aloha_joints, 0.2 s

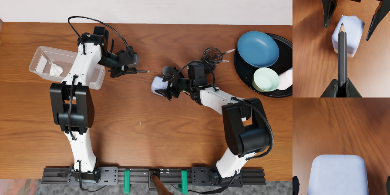R joints 17 109 54 8 -41 -36, 388 -28 72, 32 77 -55, 93 -38 1, 85. L joints -5 124 103 -69 49 87, 407 91 145, -5 -74 -67, -100 5 1, 7. Camera 32 43 895, 33 0 -94, 1 -100 1
[-0.089, 2.157, 1.792, -1.206, 0.859, 1.517, 0.07, 0.289, 1.900, 0.942, 0.137, -0.722, -0.632, 0.91]

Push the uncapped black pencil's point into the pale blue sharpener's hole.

[-0.089, 2.157, 1.792, -1.206, 0.859, 1.517, 0.00, 0.289, 1.923, 0.940, 0.127, -0.721, -0.631, 0.91]
